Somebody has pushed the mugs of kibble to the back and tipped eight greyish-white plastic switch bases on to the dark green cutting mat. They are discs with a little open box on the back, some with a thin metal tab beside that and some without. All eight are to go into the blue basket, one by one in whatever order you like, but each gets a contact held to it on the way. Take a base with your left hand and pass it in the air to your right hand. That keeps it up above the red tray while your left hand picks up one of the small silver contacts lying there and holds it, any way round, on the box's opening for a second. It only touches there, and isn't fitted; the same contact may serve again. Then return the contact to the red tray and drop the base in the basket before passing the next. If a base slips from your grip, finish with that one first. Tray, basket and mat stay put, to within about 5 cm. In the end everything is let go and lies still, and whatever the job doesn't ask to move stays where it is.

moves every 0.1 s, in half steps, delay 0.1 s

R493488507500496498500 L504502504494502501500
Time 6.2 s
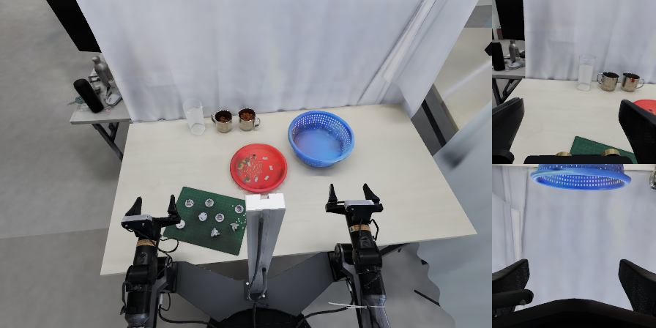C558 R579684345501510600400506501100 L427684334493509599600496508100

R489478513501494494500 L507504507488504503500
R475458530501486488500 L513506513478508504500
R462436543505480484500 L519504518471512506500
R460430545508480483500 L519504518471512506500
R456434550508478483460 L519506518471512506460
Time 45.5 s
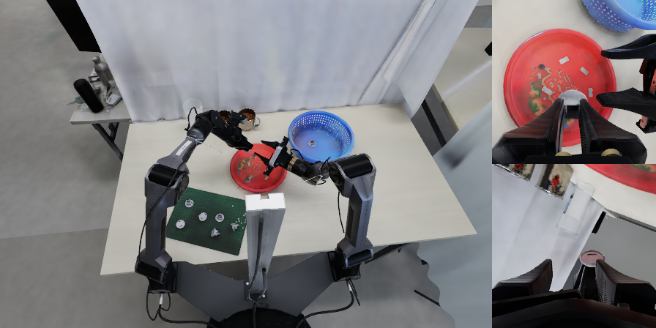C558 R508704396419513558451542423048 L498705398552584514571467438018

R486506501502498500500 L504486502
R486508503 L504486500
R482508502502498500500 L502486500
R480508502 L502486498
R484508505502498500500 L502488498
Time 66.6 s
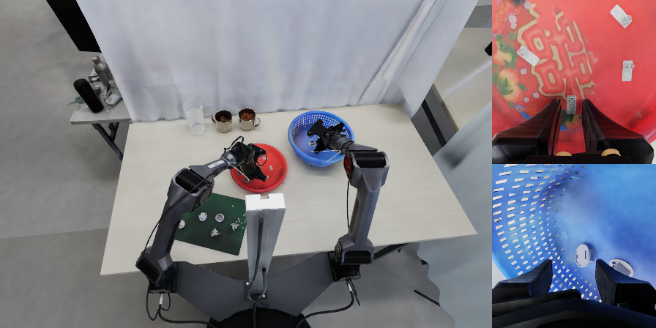C558 R586723430515571569437560451048 L502736384511598516582500443024

R469426485513492507500 L477456462498490500500
R455442482511488511500 L466474447494486503512
R440450479511482513500 L455484434490484505512
R428450478511478515500 L450486422488482505507
R418456475511474517500 L451488418490480505500
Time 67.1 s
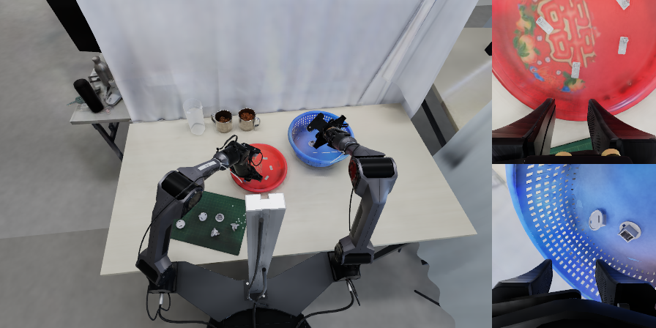C558 R579710427507566575437561452048 L494729375508599514588499452035

R414462475508474519500 L451492416490480505500
R412468472508474519500 L453496416490480505500
R410476472506472519500 L455500418490480503500
R410480470506472519500 L455504418490480503500
R410482470506472519500 L455508420492480503500
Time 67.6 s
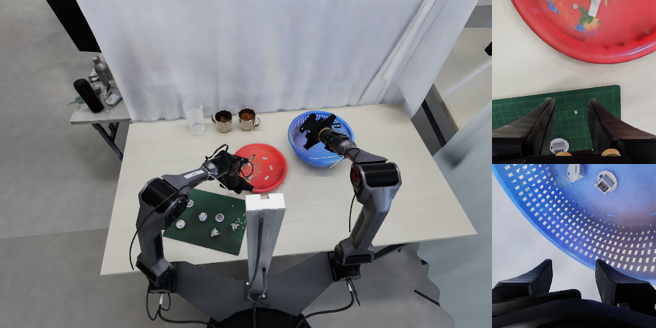C558 R562705423487562578439556445048 L484727358503600507594500466036

R414484471506474519500 L458512424492482501500
R422484475507476517500 L464514433494484501500
R434484478507480515500 L471514443494486501500
R445484481505482512500 L478514452496488502500
R455484482505486510500 L483512460496492500500
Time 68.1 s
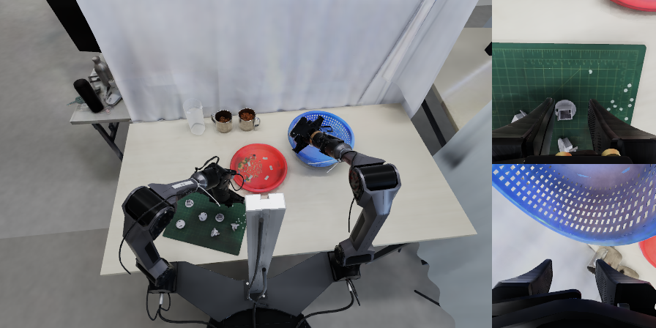C558 R549703419470558576442552438048 L475728346499600502597501478036

R469488487503490508500 L490508473
R473490488503490506500 L492508477498496498500
R477490490503492506500 L494508479
R477490488503492506500 L494510477498494500500
R477492488503492506500 L494510477498494500500
